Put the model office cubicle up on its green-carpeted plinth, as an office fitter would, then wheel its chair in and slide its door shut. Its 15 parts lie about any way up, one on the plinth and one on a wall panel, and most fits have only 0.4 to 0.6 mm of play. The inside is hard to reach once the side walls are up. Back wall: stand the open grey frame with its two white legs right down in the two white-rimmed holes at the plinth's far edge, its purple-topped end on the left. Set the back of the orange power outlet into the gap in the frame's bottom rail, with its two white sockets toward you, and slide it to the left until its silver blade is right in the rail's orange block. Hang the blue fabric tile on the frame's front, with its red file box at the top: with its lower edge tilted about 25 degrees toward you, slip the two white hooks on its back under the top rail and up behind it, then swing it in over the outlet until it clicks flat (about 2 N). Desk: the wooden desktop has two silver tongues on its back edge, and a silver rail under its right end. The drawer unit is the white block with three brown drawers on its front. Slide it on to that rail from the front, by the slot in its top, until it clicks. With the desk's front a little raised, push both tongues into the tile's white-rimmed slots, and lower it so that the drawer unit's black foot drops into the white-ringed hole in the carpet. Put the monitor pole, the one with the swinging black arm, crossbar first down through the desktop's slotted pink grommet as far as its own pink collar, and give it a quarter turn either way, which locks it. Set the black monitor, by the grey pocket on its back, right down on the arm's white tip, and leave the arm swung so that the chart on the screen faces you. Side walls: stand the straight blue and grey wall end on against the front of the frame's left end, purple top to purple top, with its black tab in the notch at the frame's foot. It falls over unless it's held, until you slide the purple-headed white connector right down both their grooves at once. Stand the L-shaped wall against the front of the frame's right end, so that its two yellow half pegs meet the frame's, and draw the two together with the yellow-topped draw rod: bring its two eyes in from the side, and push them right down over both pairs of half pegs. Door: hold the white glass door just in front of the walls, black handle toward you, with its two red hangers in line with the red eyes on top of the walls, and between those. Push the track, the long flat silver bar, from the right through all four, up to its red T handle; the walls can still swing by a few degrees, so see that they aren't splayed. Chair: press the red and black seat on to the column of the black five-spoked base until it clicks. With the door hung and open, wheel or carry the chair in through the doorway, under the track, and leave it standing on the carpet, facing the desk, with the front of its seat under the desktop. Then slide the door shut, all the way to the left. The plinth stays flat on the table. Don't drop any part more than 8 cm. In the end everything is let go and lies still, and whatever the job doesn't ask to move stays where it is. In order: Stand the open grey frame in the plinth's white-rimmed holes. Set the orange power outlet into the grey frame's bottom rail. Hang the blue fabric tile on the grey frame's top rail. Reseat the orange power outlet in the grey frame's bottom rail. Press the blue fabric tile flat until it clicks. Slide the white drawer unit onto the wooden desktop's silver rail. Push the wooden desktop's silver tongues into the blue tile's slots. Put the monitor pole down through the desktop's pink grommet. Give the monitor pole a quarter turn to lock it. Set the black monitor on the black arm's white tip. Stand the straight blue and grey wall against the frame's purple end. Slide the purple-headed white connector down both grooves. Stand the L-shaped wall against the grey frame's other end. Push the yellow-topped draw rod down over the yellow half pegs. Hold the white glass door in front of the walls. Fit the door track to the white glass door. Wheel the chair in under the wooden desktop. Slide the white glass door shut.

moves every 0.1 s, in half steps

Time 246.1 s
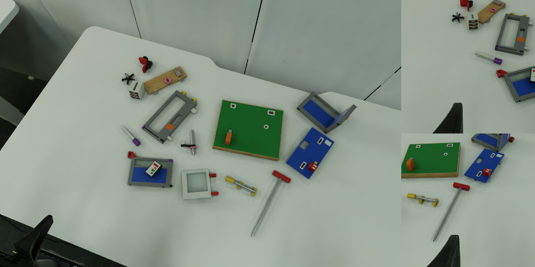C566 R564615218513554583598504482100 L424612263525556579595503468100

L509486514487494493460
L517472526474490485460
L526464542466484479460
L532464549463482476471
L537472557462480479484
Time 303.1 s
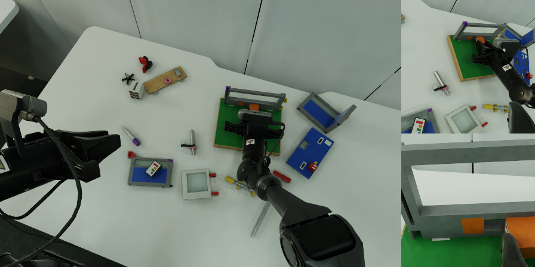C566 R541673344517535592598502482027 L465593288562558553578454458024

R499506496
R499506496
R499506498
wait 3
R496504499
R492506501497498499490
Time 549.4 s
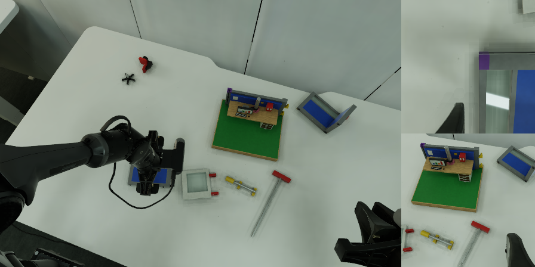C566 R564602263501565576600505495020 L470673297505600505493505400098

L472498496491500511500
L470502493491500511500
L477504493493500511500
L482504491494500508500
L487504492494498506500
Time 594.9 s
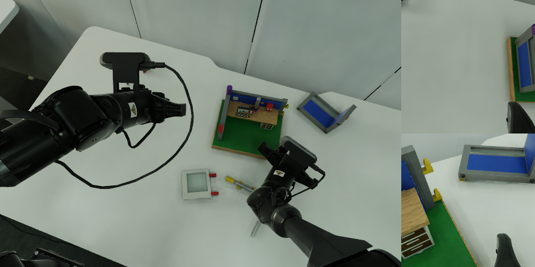C566 R566666311554546570576508436033 L480614316529579554595479479025

R553512527497508505500 L464418453509510481500
R561518535498508507500 L457412442510512478500
R548520525497506503500 L468422458511510482500
R547526529495504504500 L471422455513512481500
R549530537494502502500 L470422445514514479500
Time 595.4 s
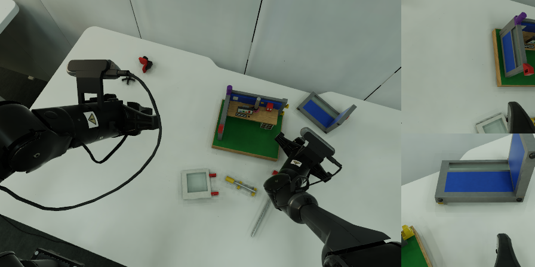C566 R578667317558547567571511431033 L473606306540576551591469474025

R551532543494502502500 L467420437515516474500
R542528533 L475426449516512478500
R536526526 L480432456517512482500
R531524524496498501500 L483438461518510484500
R526522523 L484440463518510484500
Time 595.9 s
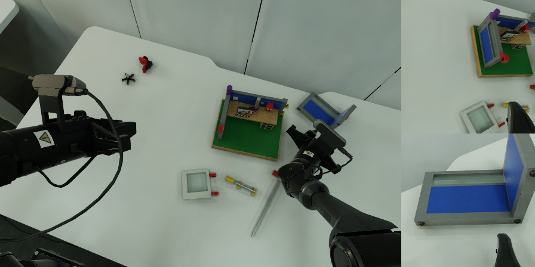C566 R587671322559548565569512429033 L468600296552569550585459467025

R523520520496498501500 L488442468519508486500
R518518517 L490444474517506488500
R514516517 L489446478517506488500
R511516513496498501500 L490448480517506488500
R511514513 L490450480516506491500
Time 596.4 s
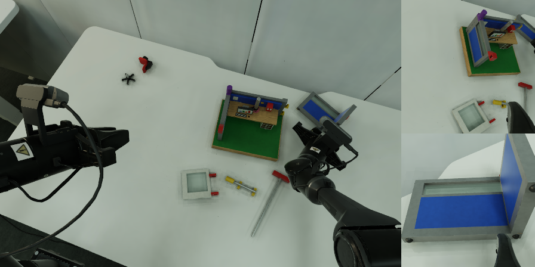C566 R592672325559549564568512428033 L467598292557564551582455464025

R510516512 L491450480516506491500
R510516512 L492450482516504491500
R505514509 L493456483515504493500
R498512507 L494458487513504494500
R495510506 L493460492513504496500
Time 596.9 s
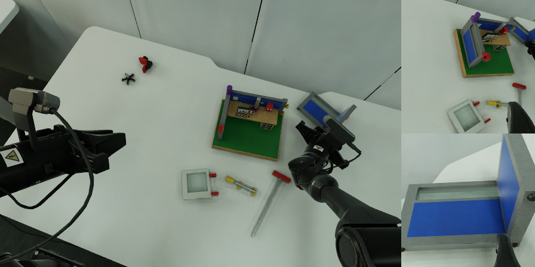C566 R594673326560549563568512427033 L466596290560562551580454462025

R494510506 L494460494513502496500
R494510506 L495462491513502496500
R495510506 L495462491511502496500
R495510504 L494468495510502497500
R497506503 L497476499508502499500
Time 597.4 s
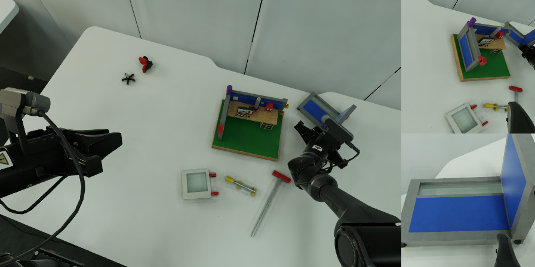C566 R594674326559550564569511428033 L465594289561559552579453460025

L500484500
L500490500
L499496503
L501498502
hold
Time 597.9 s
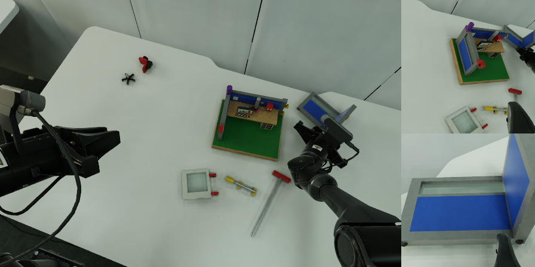C566 R594674327558550564569511428033 L465592289562558554579455458025

hold
hold
hold
R508504504500502500500
R513510508
R516512512
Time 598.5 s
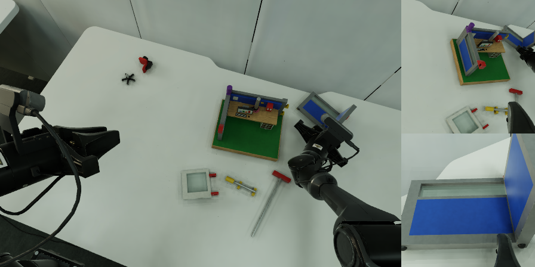C566 R595675328559550564569511428033 L465592289562558554579455458025

R516512510
R514510510
R511508509
R511508509
R512508511
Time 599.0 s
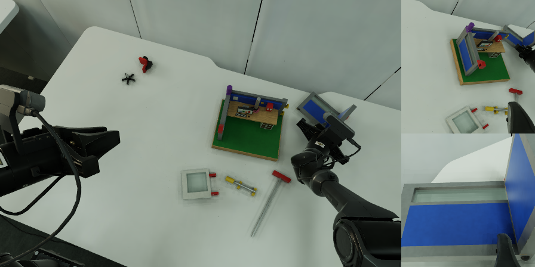C566 R597677330559550564569511428033 L465592289562558554579455458025

R509508508
R505504503
hold
hold
hold
R502500499500502500466
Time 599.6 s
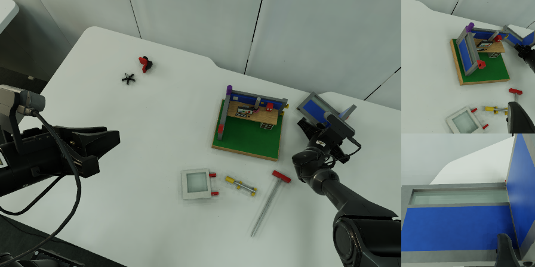C566 R598678331559550564569511428026 L465592289562558554579455458025

R502500499500502500466
R502500499500502500481
R499502498500502500489
R499500498500502500489
R499500498500500500489
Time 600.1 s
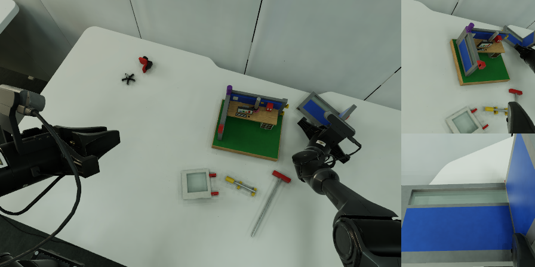C566 R598678331559550563568511428012 L465592289562558554579455458025

hold
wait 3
R501486497 L525490507490502495509
R501470497 L552480513482506491509
R499458492499498496490 L572478515477508488505
R501444489499496492490 L579488511473510488500
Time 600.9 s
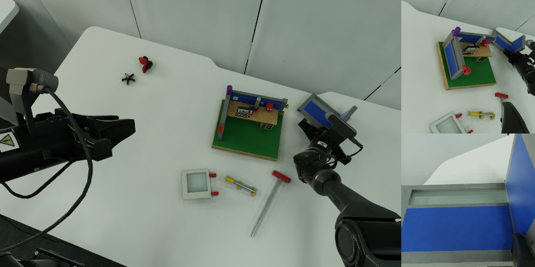C566 R598676329559551562569509428012 L473587292566557549575449459033

R501430485501492483490 L580494508471510488500
R503420478500488479490 L580496506470512491500
R503408470499484471490 L576496503472512490500
R502400466499480465490 L573500500472510492500
R502410474502482468490 L556502497477508495500
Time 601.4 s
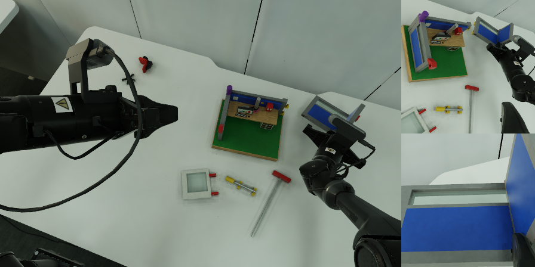C566 R598666322559547565575498434012 L487586296572560536570438464034

R500410475502480466490 L558504496477508495500
R499404471501478464490 L563506495477510493500
R501418477503482470490 L553506494479508494500
R500412475504482467490 L556508491479508494500
R499408469504480465490 L562508491477510495500
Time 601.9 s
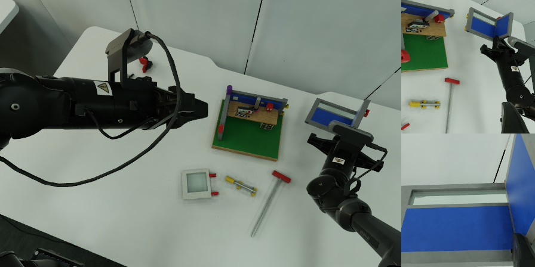C566 R597652315557537574582479447012 L500586297576560525565430470034

R498422475504484472490 L549506491480508496500
R495420472503482470490 L553510489478510497500
R490416463504478465490 L563512486478510497500
R491430471504482472490 L550510486482508497500
R485426467505480469490 L553514483480510496500
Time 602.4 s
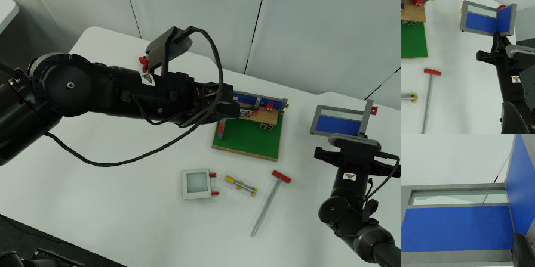C566 R596641308552529581584463460012 L512588297578560515562426475034

R481422460506478467490 L560514483478510497500
R485434467506482473490 L548512485480508498500
R480434462507480470490 L550516480479510498500
R473432454507478468490 L556518478478510497500
R478442463508482472490 L546514479482510497500
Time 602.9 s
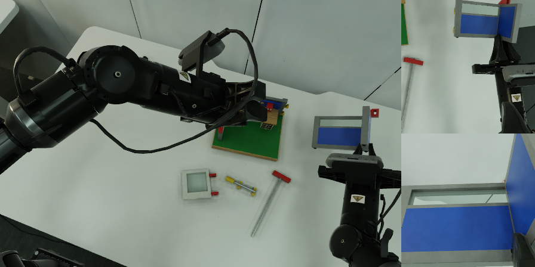C566 R591632299543521588581447473012 L523591296580560504559422481034

R470442459508480472490 L549516476480510498500
R465442450509478470490 L553518477479510498500
R470450457509480474490 L545514477480510498500
R465452455508478472490 L546520473479510498500
R458454448510476472490 L550522472479510498500
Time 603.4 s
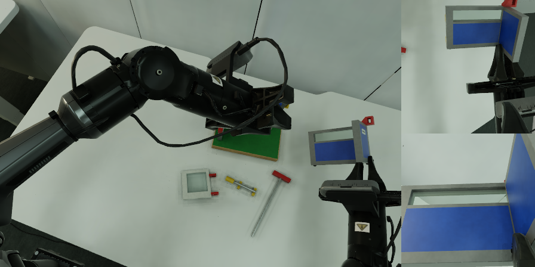C566 R586627290534516593575436483012 L532595295581559496558419487034

R462458453509480474490 L542518472480510498500
R458462454511478475490 L543520470480510498500
R457464457511478475490 L541518470481510500500
R455466458509478476490 L541518470483510499500
R471470474510486484490 L525512473487508500500
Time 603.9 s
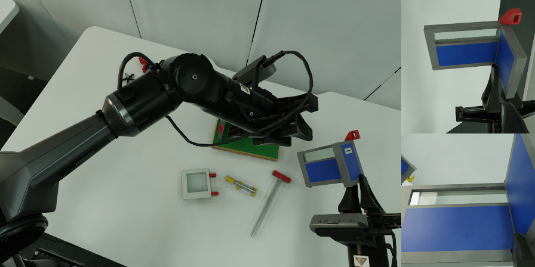C566 R577623280519510598565424495012 L543600291581557486556418493034

R474474479510488486490 L519510475487508500500
R477476480509488489490 L516506478489508499500
R477476480509488489490 L516506478489508499500
R478476484510490491490 L514506479489506499500
R481478487510492491490 L512506479489506499500
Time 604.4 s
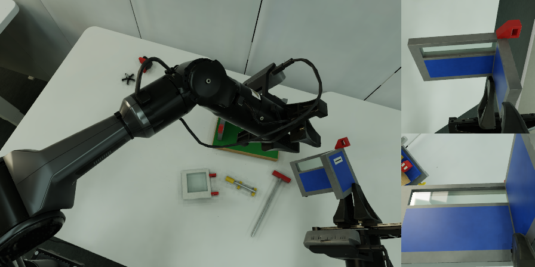C566 R573622276513508599560420499012 L546603289581556481556417496034

R484478488510492493490 L510504480491506499500
R484478488510492493490 L510504480492506501500
R482478489510492493490 L510502480492506501500
R486478490508494493490 L507502483492506501500
R492478494509496495490 L503500484494506500500
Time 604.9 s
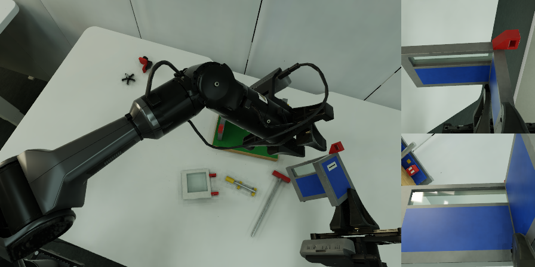C566 R570622274509507599557418501012 L549604288581555479556417498034

R495480497508496498490 L500500485494506500500
R496482499508498498490 L498496486496506499500
R497482499508498499490 L498496486496506499500
R497482499506500500490 L496496489496504499500
R498484501506500500490 L496496489
